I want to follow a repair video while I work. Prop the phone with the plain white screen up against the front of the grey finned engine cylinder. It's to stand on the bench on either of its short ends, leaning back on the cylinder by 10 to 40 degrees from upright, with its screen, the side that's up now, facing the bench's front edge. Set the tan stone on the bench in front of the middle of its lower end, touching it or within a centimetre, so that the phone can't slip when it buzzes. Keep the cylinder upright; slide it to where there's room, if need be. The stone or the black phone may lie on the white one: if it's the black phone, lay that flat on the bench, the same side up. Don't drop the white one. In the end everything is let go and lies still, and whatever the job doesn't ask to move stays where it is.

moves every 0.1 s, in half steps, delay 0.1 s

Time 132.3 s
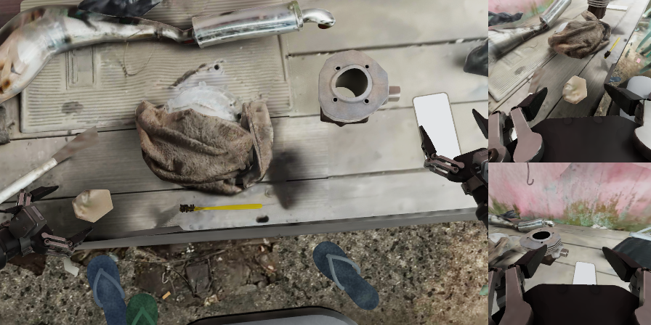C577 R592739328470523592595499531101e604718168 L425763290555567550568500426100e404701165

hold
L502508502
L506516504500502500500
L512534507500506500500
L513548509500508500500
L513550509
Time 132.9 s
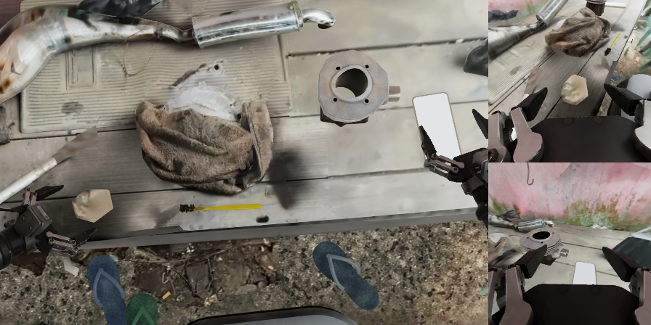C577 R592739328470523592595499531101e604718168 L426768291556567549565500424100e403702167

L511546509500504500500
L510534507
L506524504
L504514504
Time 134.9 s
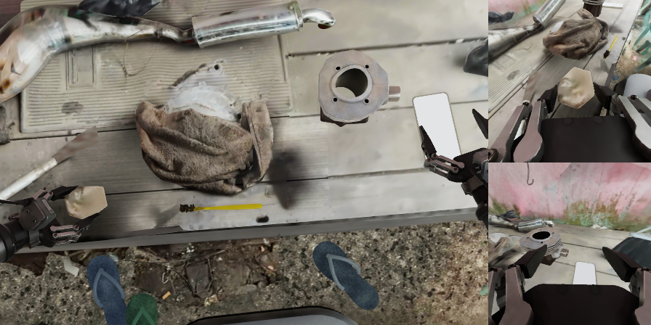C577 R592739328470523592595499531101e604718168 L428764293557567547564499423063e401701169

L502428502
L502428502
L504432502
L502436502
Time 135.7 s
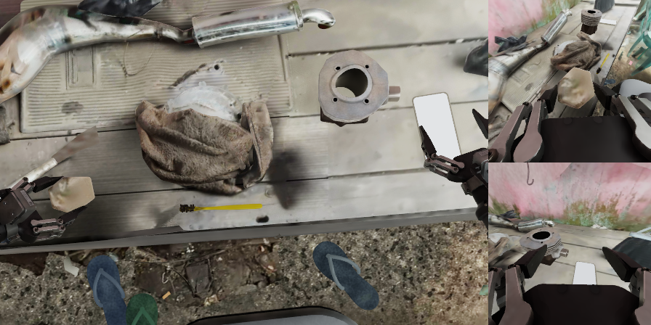C577 R592739328470523592595499531101e604718168 L428743293557567547564500423063e398695167

L504498500
L502498500
L502496500
L504496500
L502496500
L502498500
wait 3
L502498500
hold
L504498502e500502502
L512504507500500496490e502508504
L523510512501500492490e505518510
L533516519501500488490e509528515
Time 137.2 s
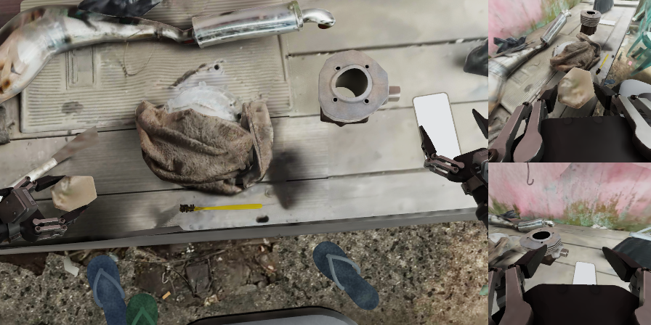C577 R592739328470523592595499531101e604718168 L430743293559566547563499423063e398695168

L544520525501500486490e510536523
L558522533501500484490e514542529
L573522538502502480490e515548537
L589522543502506478490e516552547
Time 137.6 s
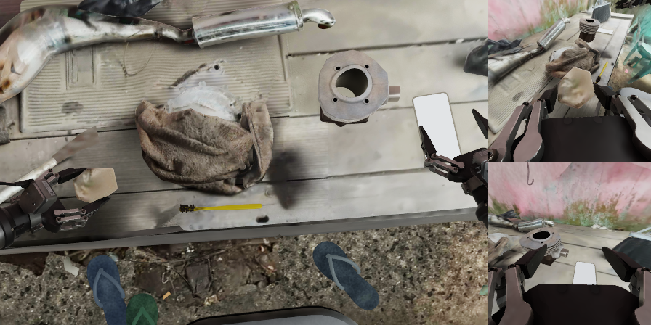C577 R592739328470523592595499531101e604718168 L440747298565560547563493422063e400702173

L605522546502508478490e518554558
L621518549502512478490e521554568
L635512551502514478490e522554578
L646506551502518478490e523550588
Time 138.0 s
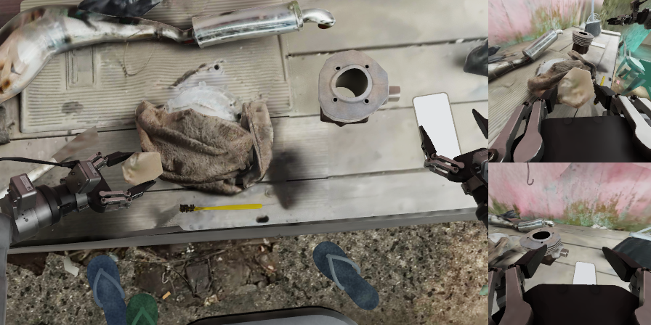C577 R592739328470523592595499531101e604718168 L461752307576549543556485419063e404712184

L659502544502522480490e525546596
L667496541503524484490e524538604
L674490532503526488490e526530610
L675488520503530492490e527520616
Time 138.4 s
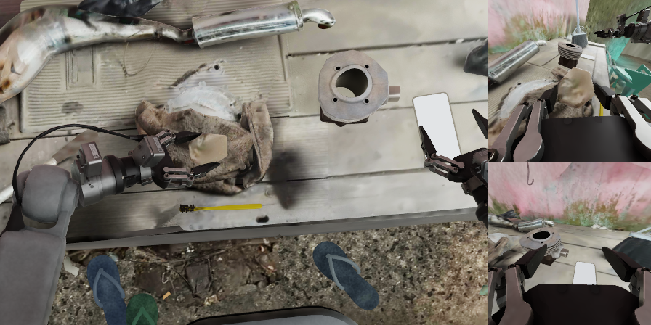C577 R592739328470523592595499531101e604718168 L493753316587538532542480411063e408720203

L672488509504532496490e527510620
L663492499506532500490e527500622
L651496488508534507490e527488622
L638502481507534511490e529478621
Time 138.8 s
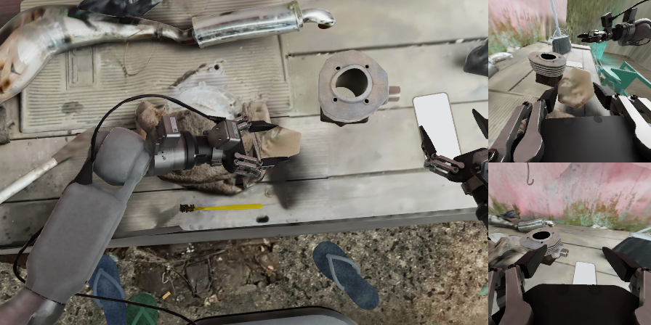C577 R592739328470523592595499531101e604718168 L526751317592536514521482404063e414722226

L620510479509532515490e529470617
L600520476511530517490e528462608
L580528476511528519490e526454600
L562532479510526521490e525450592
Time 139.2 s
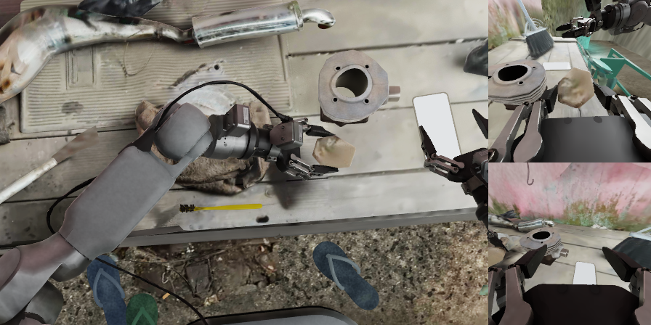C577 R592739328470523592595499531101e604718168 L548754312589545496502489401063e419716248

L545534485512522523490e524448584
L529536490512518523490e521450572
L517534493512516521490e519452560
L508532499511514517490e516458549
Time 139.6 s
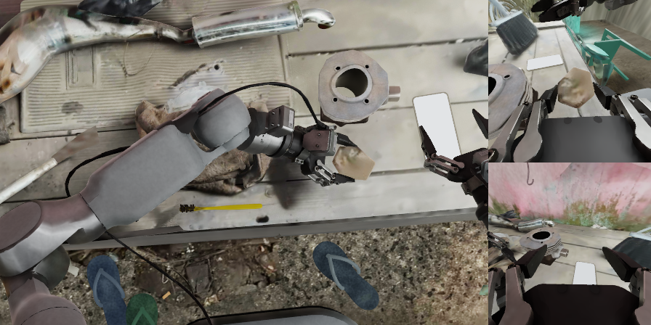C577 R592739328470523592595499531101e604718168 L557761309580558488489496401063e423707263

L504526502509512515490e515464539
L500518506507508511490e512472529
L500510506506504506490e507482517
L500504504e501492508
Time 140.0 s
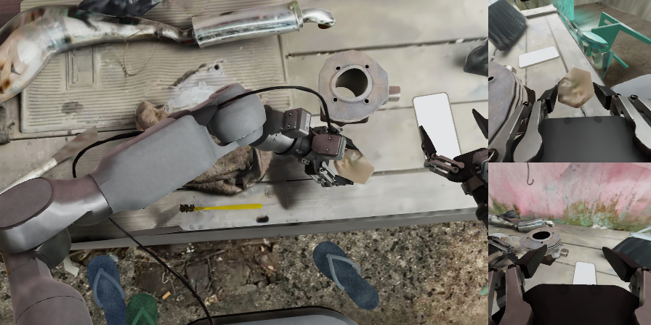C577 R592739328470523592595499531101e604718168 L557766309574566486482500402063e426701270

hold
hold
L502496500
hold
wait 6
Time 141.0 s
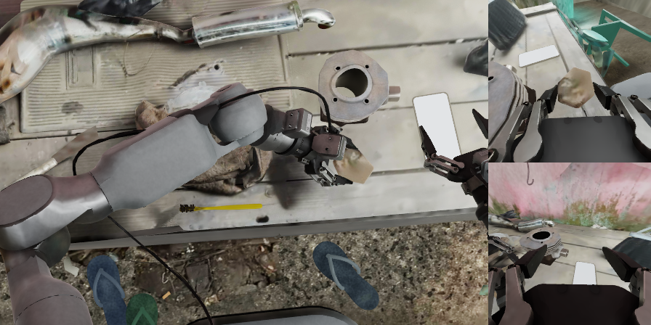C577 R592739328470523592595499531101e604718168 L557766309573567487482500402063e426700271

L502510502500496500490
L504518502500492500490
L504530496498488500490
L502532496498488500490
L500530496498488500490
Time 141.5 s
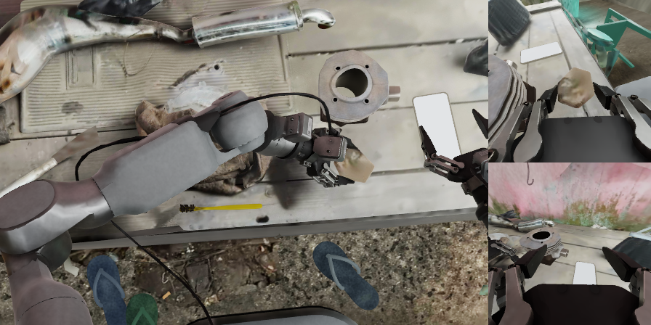C577 R592739328470523592595499531101e604718168 L558770310574567491488500401063e426702269

L502522500498490500490
L502516498
L500514500500496500490
L500512500
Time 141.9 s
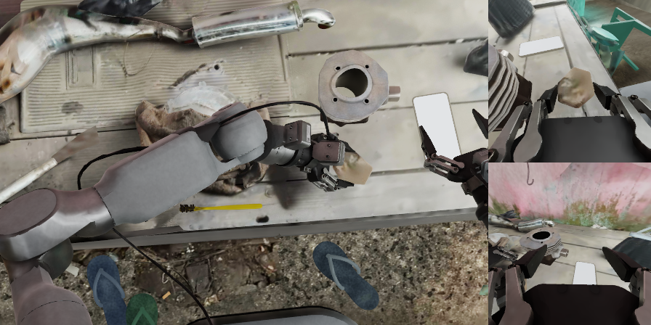C577 R592739328470523592595499531101e604718168 L558774310574567495494500400063e426705266

L500514498
L500512500500498500490
L500512500
L500510498
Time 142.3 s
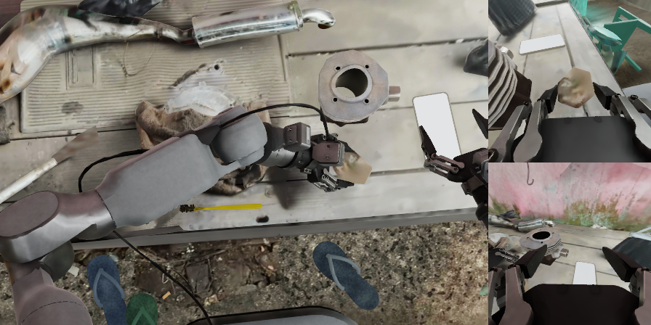C577 R592739328470523592595499531101e604718168 L558776310575567496495500400063e426706266

L498510500
L498508500500500500522
L500506498500500500522
L500504498500500500519
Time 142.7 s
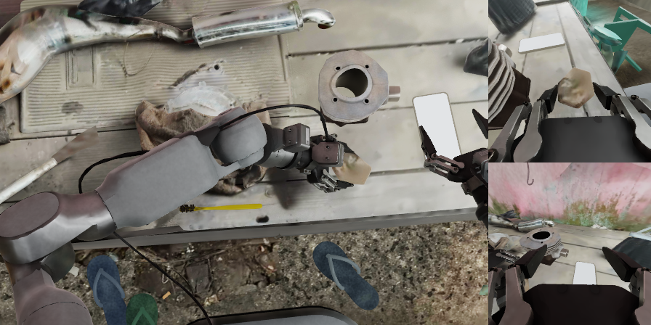C577 R592739328470523592595499531101e604718168 L558777310575566496495500400071e426706265

L498506498500500500506
L498506498
L498506500
L498506500
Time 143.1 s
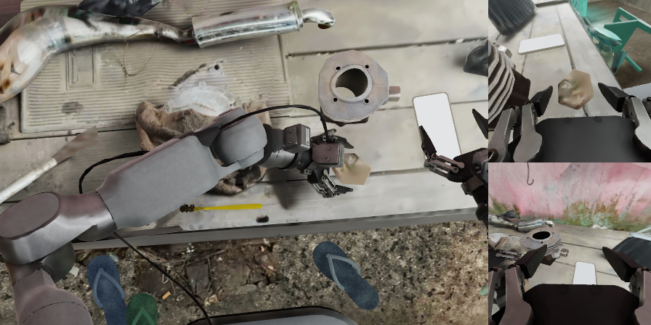C577 R592739328470523592595499531101e604718168 L558777310575566496495500400084e426707265

L498506500
L498506500
L498506500
L498504500
hold
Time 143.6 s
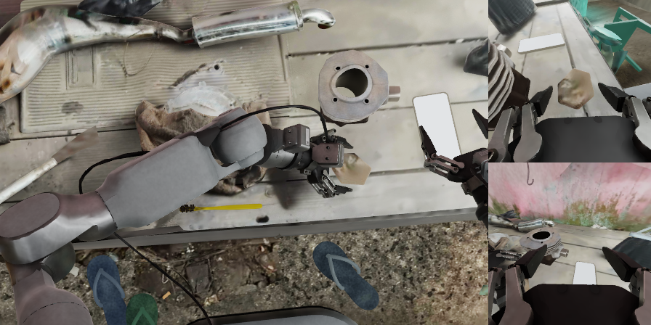C577 R592739328470523592595499531101e604718168 L558777310575566496495500400084e426707265

hold
L496492500
L492484499
L484464501
L480448502
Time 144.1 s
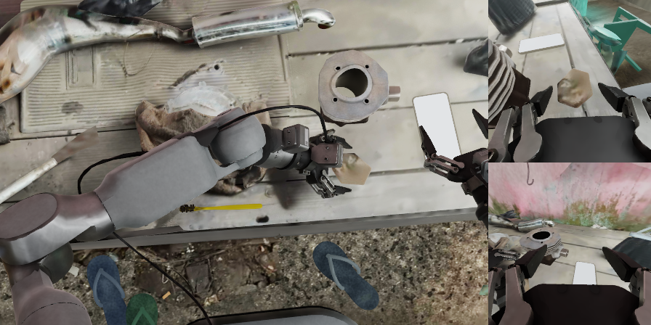C577 R592739328470523592595499531101e604718168 L557776310575567496495500400084e425706265

L474436504
L472436502
L462442501
L456446499
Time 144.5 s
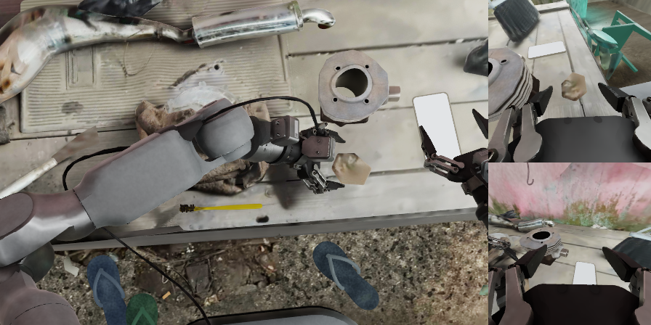C577 R592739328470523592595499531101e604718168 L552765310575566496496499400084e418701264

L448450498500500500506e450456492
L448452498500500500506e450454492
L446456500502500502507
L446456496
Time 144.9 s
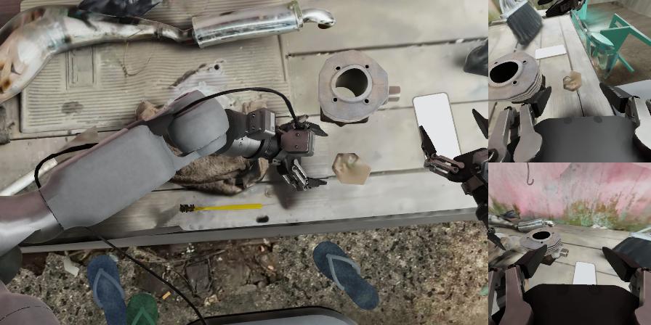C577 R592739328470523592595499531101e604718168 L541755310575567497496499400089e409694262

L446454498502500500505
L446454500
L446454498500500498505
L448452498
